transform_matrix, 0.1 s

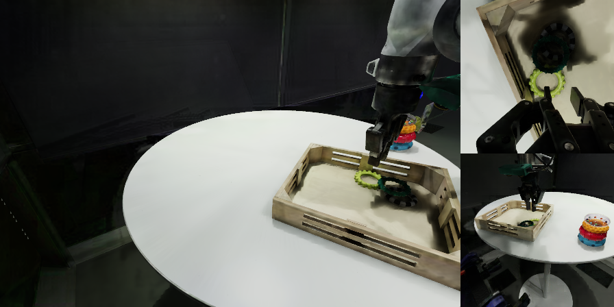R 488 74 81, -1 -1 -100, -12 99 -1, 32. Camera 281 573 350, 76 -43 -48, -51 -86 -5
matrix: -0.993 -0.120 -0.011 0.488 -0.120 0.993 -0.013 0.074 0.012 -0.011 -1.000 0.081; gripper: 0.032

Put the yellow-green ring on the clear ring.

matrix: -0.993 -0.118 0.006 0.496 -0.118 0.993 -0.006 0.083 -0.005 -0.006 -1.000 0.069
